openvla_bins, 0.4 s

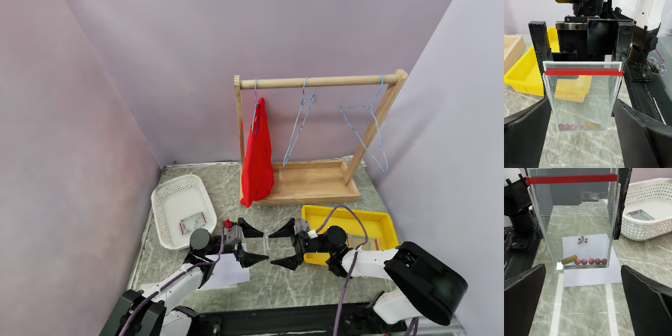R 72 270 700, -100 -1 -5, -3 -75 67, 85. L 38 250 669, 99 -11 -5, 4 74 -67, 66. Camera 893, -3 -66 -75

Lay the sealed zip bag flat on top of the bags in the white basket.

157 125 133 131 148 117 253 90 131 130 126 105 137 161
